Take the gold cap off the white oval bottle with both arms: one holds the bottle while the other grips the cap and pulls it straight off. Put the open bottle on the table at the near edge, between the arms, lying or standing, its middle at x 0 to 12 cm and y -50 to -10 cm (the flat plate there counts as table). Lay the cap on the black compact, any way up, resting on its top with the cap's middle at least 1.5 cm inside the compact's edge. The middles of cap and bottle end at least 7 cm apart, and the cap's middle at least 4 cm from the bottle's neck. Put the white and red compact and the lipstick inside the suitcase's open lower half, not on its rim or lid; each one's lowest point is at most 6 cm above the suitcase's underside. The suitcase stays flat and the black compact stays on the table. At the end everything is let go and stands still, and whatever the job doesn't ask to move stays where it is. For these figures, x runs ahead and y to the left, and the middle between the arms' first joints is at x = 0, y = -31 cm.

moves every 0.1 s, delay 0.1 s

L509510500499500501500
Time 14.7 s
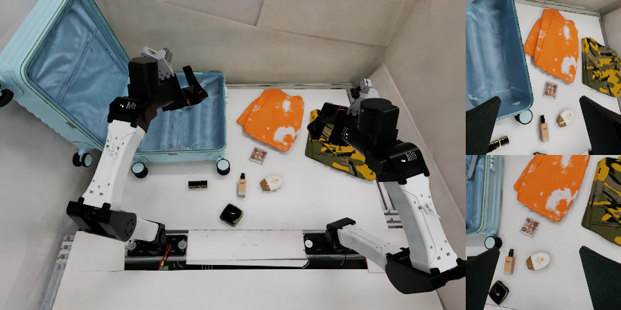C559 R564650368480546587595530506095 L468646394542545579587454480096

L517520501499501502500
L526529502497502505500
L530529503498503506500
L530524507499503508500
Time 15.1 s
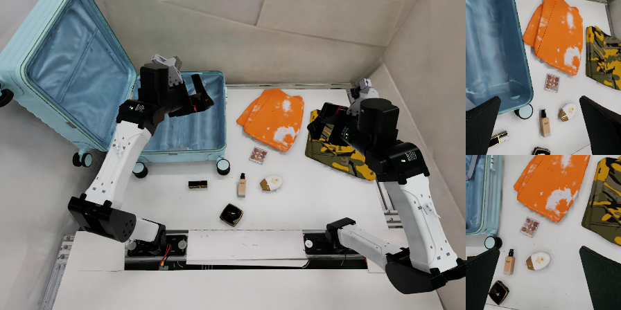C559 R564650368480546587595530506095 L473654393543551575588456480096

L529527509498503509500
L529530509497503510500
L529531509496503511500
L528530507497504511500
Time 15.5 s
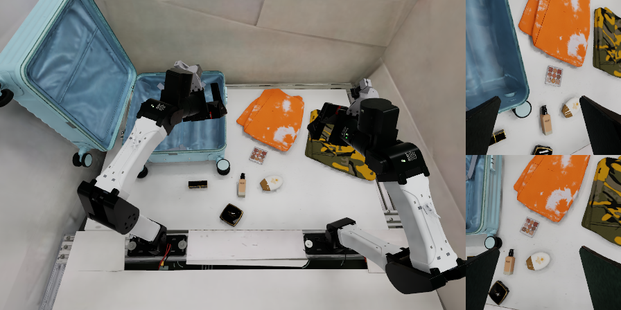C559 R564650368480546587595530506095 L483664393542559569590462478096

L527528507497504512500
L527525506498505512500
L528523506498505512500
L529521506498505511500
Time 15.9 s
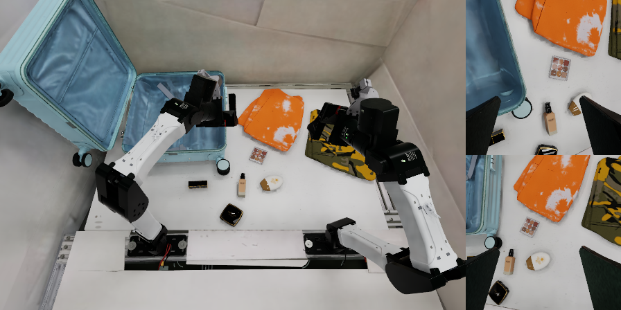C559 R564650368480546587595530506095 L492677394538569561593471476096

L528522506497505511500
L528523505497505511500
L527524505497505512500
L528525503497506512500
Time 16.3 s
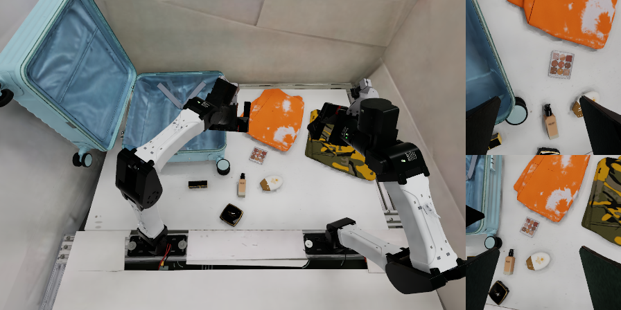C559 R564650368480546587595530506095 L501688395534577554594479472096

L528525503496506512500
L527526503496506512500
L527526503496505512500
L526527502495506513500
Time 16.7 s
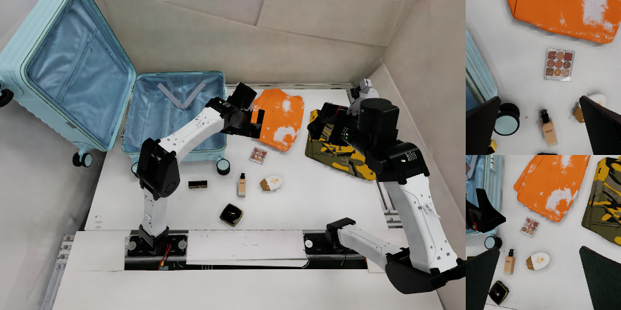C559 R564650368480546587595530506095 L511698395528583547594487467096

L525528501495506513500
L523530500495506513500
L519531499495505512500
L511520498496504510500
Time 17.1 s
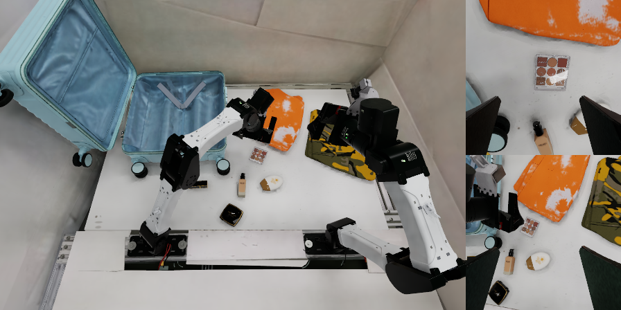C559 R564650368480546587595530506095 L520709397522589540593494463096

L506518498498503507500
L502515498500502506500
L503514499501502504500
L504516499501502504500
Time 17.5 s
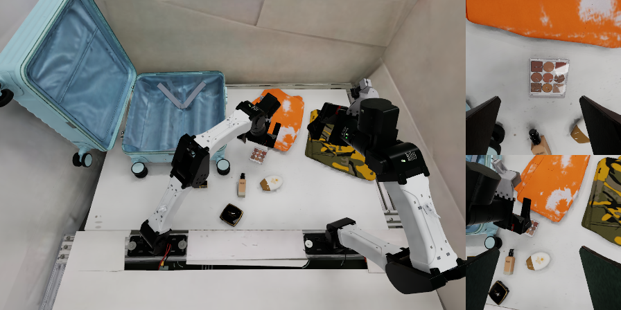C559 R564650368480546587595530506095 L522716396518591536592498461096

L503519499501502503500
L502520499501502503500
L501517500501502503500
L502512502502502502500
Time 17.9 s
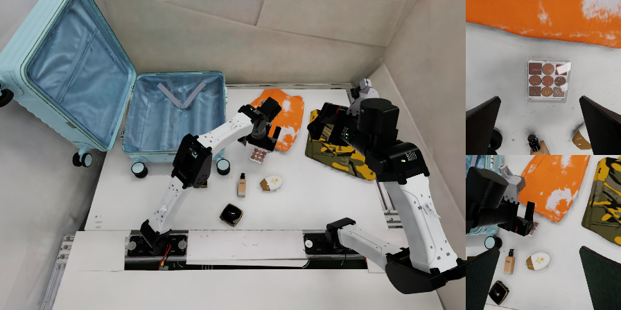C559 R564650368480546587595530506095 L523721395516592535592499461096

L503511503502502501500
L502513502
L501514501
L501510501
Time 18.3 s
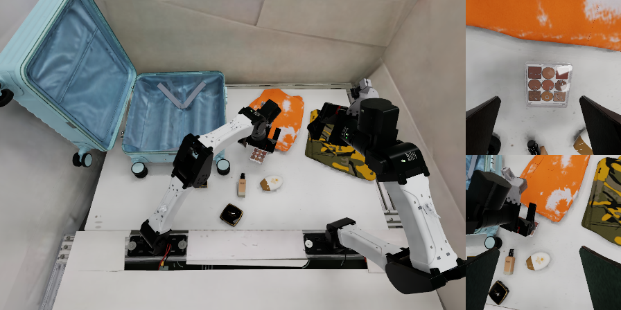C559 R564650368480546587595530506095 L523723396516592536592499461096

L501508501
L501506501
L501505500
L500505500
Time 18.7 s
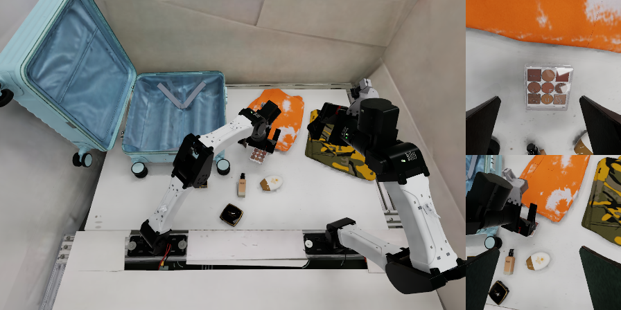C559 R564650368480546587595530506095 L523724396517592536592499460096

L500505500
L500504500
L500504500
L500504500
L500504500
L500504500
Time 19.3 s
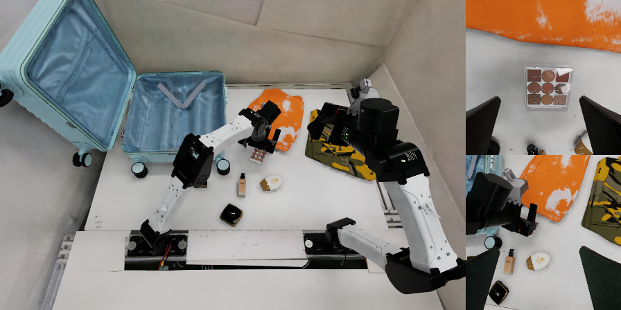C559 R564650368480546587595530506095 L523724396517592536592499460096

L500503500
L501502499
hold
hold
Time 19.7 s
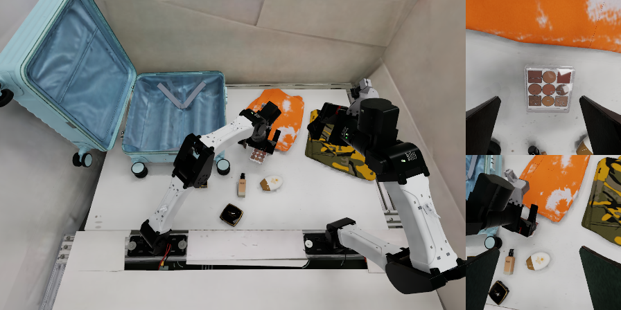C559 R564650368480546587595530506095 L523725396516592536591500459096

hold
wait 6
L502507496
L505513493500501500500
L506519492
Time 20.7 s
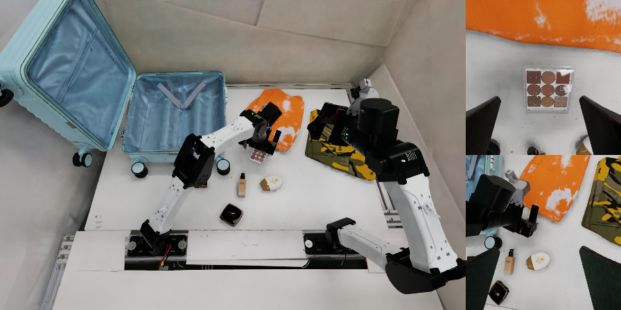C559 R564650368480546587595530506095 L523727395515592536591501459096

L507518495
L506514500
L504513503
L503508504502499498460
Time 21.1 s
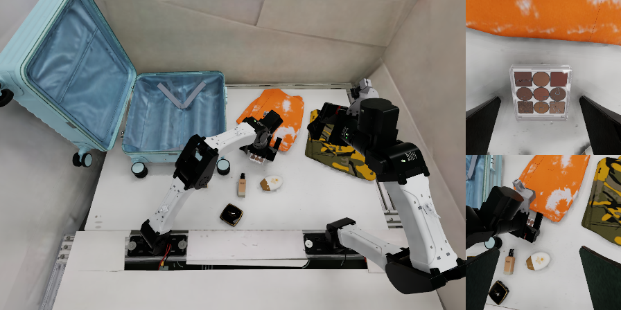C559 R564650368480546587595530506095 L524732393515592535590501457096

L501506503501499499460
L498506501500499501464
L496506498498499502487
L496506498498499502488
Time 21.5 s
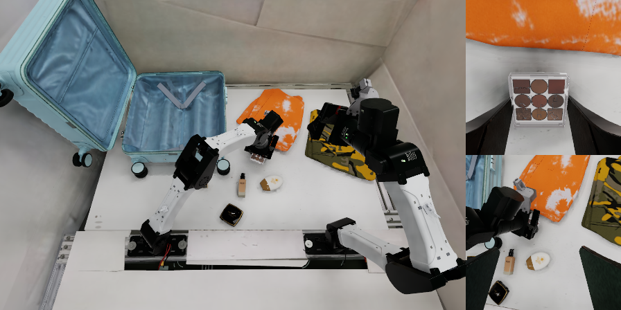C559 R564650368480546587595530506095 L526733394518591537590500457062

L496506498498499502488
L496497498
L496488498
L496473499
L496459499
L498447500
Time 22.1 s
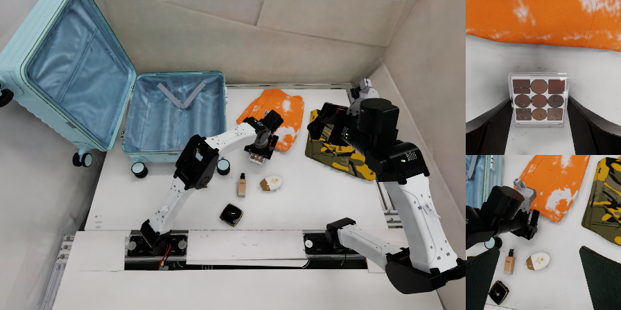C559 R564650368480546587595530506095 L525731393516592536590501457062

L499440501
L497450499
L494462497
L492483495
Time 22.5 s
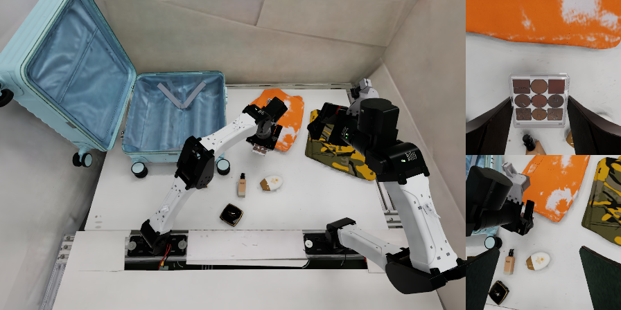C559 R564650368480546587595530506095 L527716395518591538590500457062

L492497495498499502490
L495502497
L497503499
L499498501
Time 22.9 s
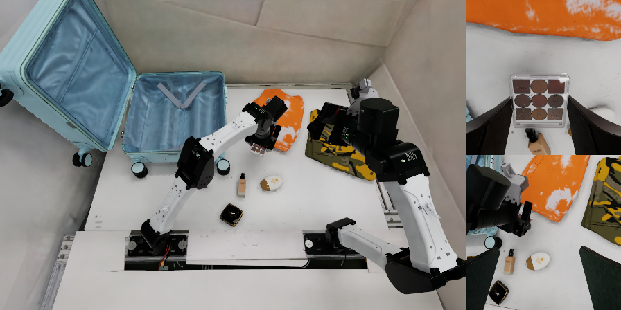C559 R564650368480546587595530506095 L525717393514593535590502457062

L502491504502499497490
L503487504503499496490
L503486504503499496490
L503486504503499496490
